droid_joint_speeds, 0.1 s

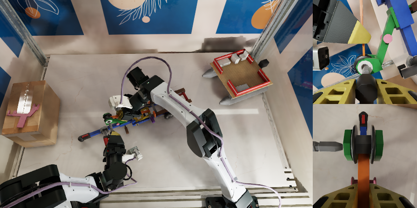R joints 39 141 127 -56 -46 -63, 341 132 108, -28 71 -64, 93 36 0, 10. L joints -64 88 12 60 -70 99, 252 148 124, 99 12 -9, -13 38 -92, 20. Camera -37 -10 905, 48 -1 -88, -2 -100 0

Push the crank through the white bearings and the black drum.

[0.00, 0.00, 0.00, 0.00, 0.00, 0.00, 1.00, -0.01, 0.04, 0.01, 0.01, 0.00, -0.01, 1.00]
